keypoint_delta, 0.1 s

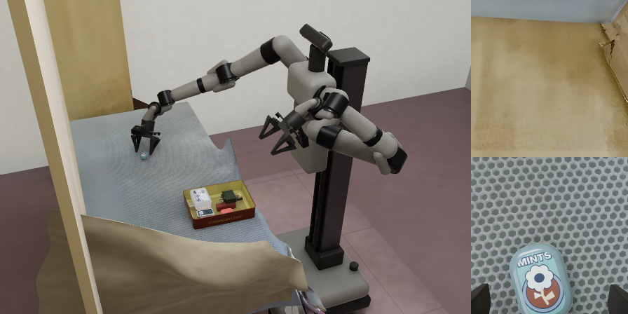R -391 1205 1808, -16 86 -48, -95 -1 30, 63. L 104 875 1355, -74 62 -26, 36 4 -93, 89. Camera 1233, 0 56 83, 100 0 0

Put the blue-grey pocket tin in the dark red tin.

R500508494497499501505500497 L500500500498500504502500496
